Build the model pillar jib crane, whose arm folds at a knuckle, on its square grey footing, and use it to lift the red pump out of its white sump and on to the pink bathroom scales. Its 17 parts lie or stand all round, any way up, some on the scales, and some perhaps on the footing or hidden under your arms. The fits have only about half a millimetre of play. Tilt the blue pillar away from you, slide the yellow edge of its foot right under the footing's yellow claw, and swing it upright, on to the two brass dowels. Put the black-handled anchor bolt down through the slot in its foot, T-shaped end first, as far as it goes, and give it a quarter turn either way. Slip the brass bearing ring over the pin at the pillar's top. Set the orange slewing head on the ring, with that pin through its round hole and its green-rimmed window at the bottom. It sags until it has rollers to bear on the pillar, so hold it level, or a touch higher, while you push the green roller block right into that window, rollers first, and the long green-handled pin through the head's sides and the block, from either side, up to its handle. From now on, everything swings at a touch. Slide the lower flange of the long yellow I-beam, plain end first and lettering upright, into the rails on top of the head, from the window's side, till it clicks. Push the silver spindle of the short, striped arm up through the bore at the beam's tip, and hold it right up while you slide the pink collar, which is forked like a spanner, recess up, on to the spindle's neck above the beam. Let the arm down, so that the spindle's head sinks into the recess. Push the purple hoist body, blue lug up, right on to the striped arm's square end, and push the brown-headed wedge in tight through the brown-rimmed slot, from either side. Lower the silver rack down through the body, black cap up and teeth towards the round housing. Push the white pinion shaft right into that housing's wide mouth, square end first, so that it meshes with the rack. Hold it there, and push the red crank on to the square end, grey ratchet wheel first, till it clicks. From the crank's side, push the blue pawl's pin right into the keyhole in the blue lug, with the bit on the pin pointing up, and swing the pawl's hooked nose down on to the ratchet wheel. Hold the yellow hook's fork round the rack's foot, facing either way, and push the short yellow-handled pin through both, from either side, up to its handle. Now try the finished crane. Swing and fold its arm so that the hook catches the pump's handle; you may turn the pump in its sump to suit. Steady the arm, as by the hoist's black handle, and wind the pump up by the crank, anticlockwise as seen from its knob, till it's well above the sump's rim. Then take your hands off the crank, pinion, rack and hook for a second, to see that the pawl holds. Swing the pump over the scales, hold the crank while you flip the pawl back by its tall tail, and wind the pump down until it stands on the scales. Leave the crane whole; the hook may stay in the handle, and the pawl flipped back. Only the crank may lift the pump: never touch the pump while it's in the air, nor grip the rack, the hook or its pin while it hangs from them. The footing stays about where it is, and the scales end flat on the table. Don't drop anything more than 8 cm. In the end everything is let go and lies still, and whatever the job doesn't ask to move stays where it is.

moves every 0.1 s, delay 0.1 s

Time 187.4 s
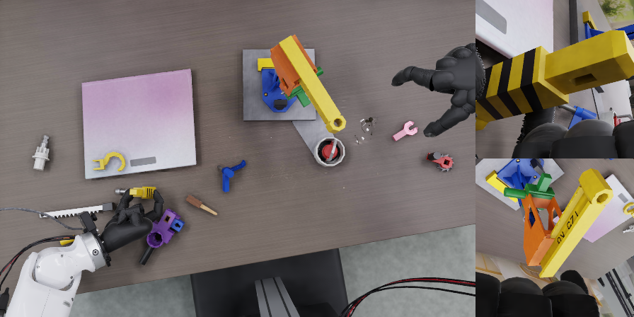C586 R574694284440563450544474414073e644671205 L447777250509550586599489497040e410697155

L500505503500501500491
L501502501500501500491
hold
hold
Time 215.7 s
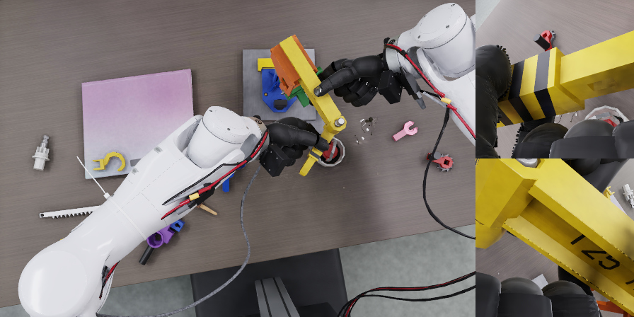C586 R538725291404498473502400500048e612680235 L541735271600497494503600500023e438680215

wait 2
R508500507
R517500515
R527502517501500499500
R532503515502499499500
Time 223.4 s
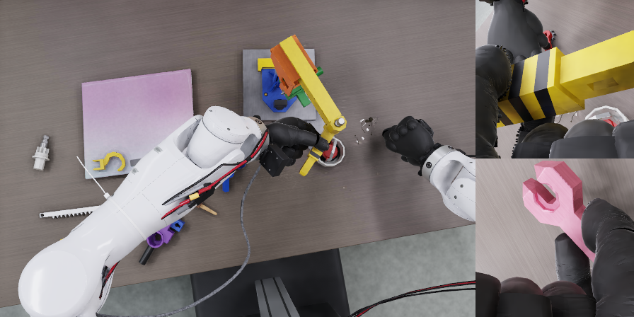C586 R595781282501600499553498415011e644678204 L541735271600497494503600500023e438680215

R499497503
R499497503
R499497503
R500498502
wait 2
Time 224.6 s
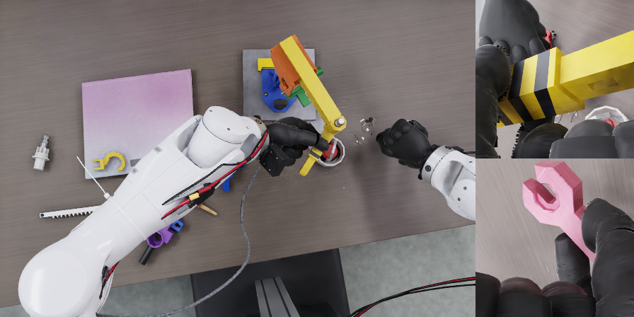C586 R588773279501600499566499425011e645675202 L541735271600497494503600500023e438680215

R472461490501481501493
R471461490501481502493
R472461489501481502493
R473461488501481501493
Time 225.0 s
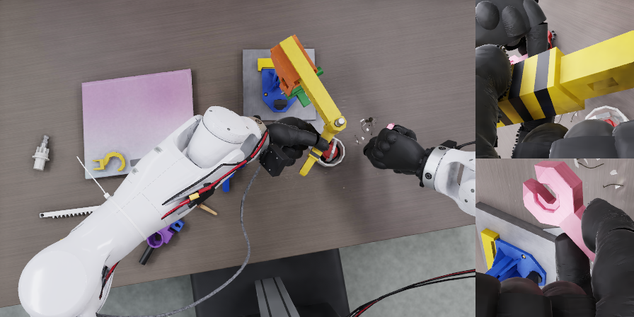C586 R576758274500600500585500448011e647671199 L541735271600497494503600500023e438680215

R473460488501481501493
R473460487501480502493
R474461487501480502493
R476461487501481501493
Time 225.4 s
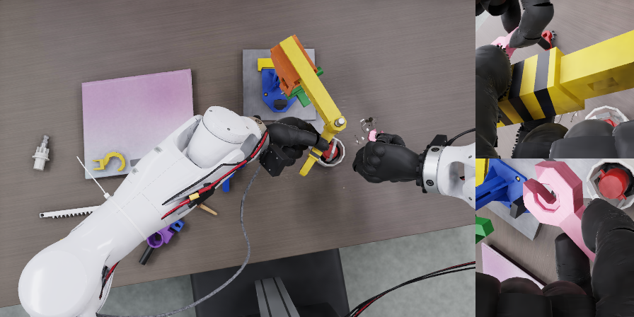C586 R566742268499600500597501474011e647668199 L541735271600497494503600500023e438680215

R475461486502480501493
R476461486502480501493
R477461485501480501493
R479465493501483501493
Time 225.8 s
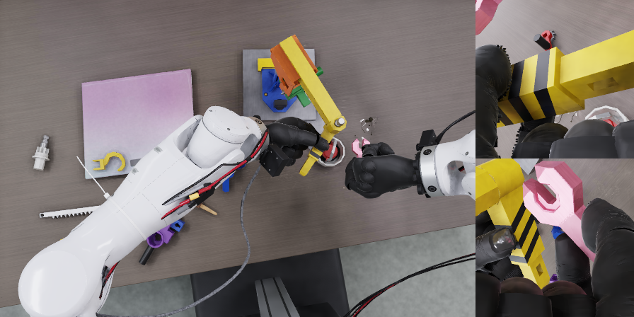C586 R556727261498600500600502503011e646666203 L541735271600497494503600500023e438680215

R481471500501486501493
R489484505500492501493
R494494507
R498500508
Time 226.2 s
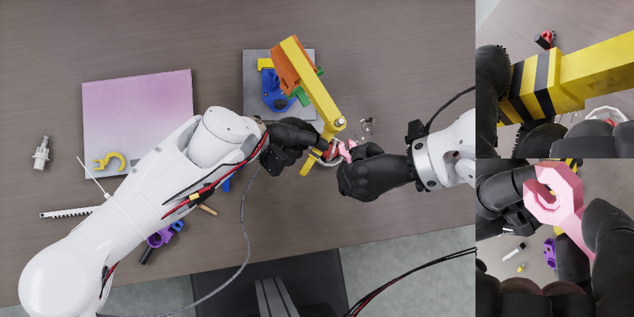C586 R550718261497600500598503519011e643665209 L541735271600497494503600500023e438680215

R498500507
R499501507
R499501504
hold
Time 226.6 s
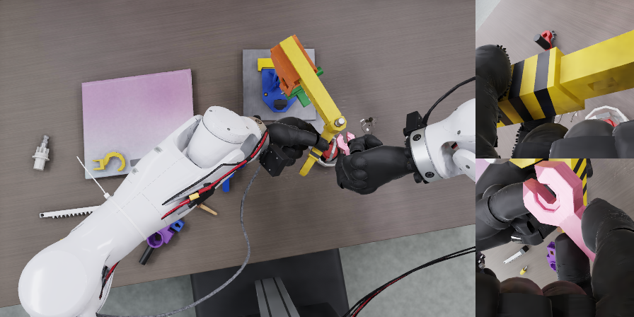C586 R549718264497600500598503519010e641665211 L541735271600497494503600500023e438680215

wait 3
R499502500
R498503500
R498502501
R499502502
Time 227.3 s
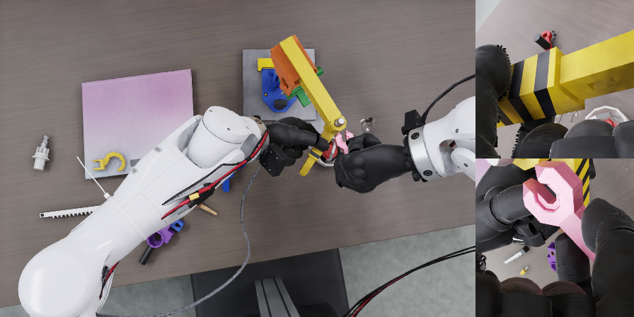C586 R549718264496600500598503520010e641665212 L541735271600497494503600500023e438680215

R500501503
R500501503e498492502
R499502503e498491503
R500501503
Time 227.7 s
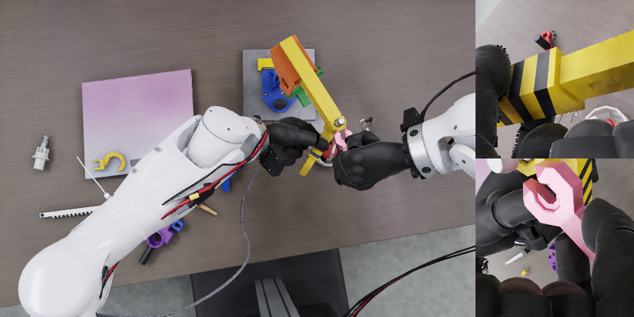C586 R549719266496600500598504519010e640664213 L541735271600497494503600500023e438680215

R499501503
R499502503
R499502504
R499501506
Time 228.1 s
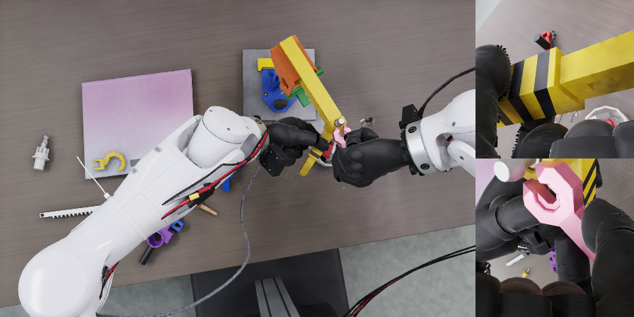C586 R548719267496600500598503519010e639662214 L541735271600497494503600500023e438680215

R498501507e496492505
R498501507e495490506
R500501507
R499501507
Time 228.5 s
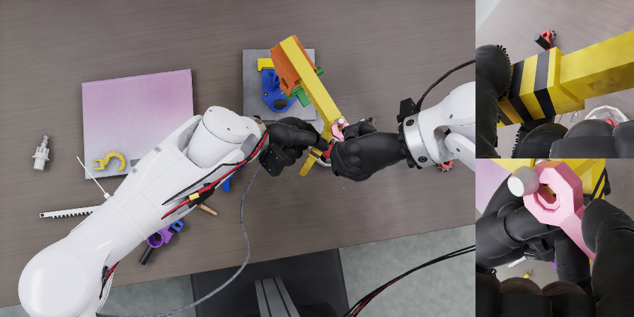C586 R548719270496600500598504520010e638660216 L541735271600497494503600500023e438680215

R498501507
R498501507
R499501504
Re499495501
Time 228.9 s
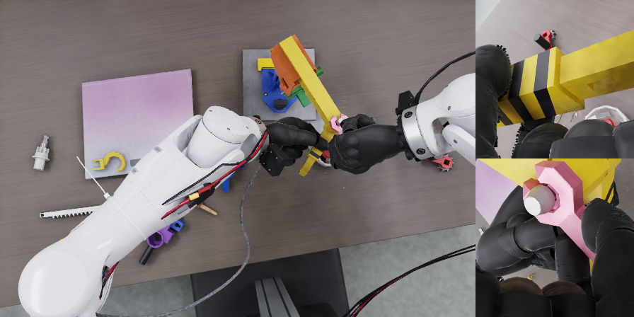C586 R547719272497600500598503519010e636660218 L541735271600497494503600500023e438680215

Re499495500
hold
hold
hold
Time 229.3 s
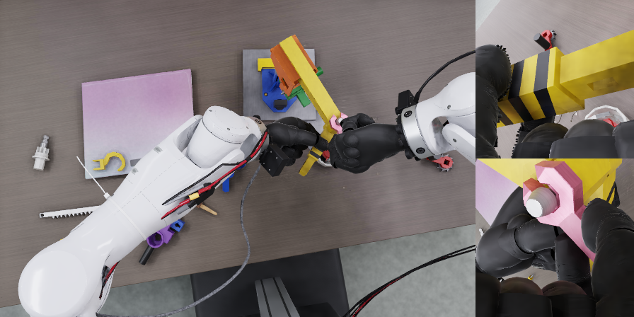C586 R547719273497600500598503519010e636659218 L541735272600497494503600500023e438680215

hold
L500501500
L500502500
L500504500
L500505500
L499504500
Re499494500 L499504499e501495502
Re499494500 L499504499e501495502
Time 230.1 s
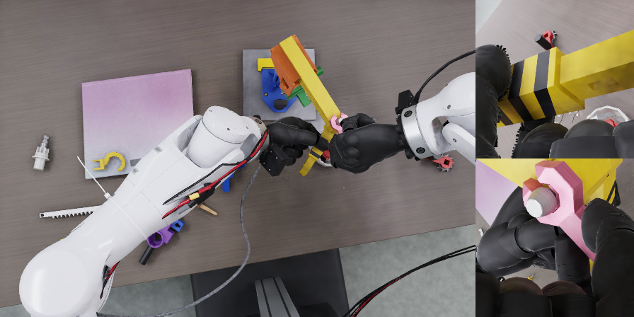C586 R547719273496600500598504519010e636658218 L541735272600496494504600500023e438680215

L498504500
L499503500
L499502500
hold
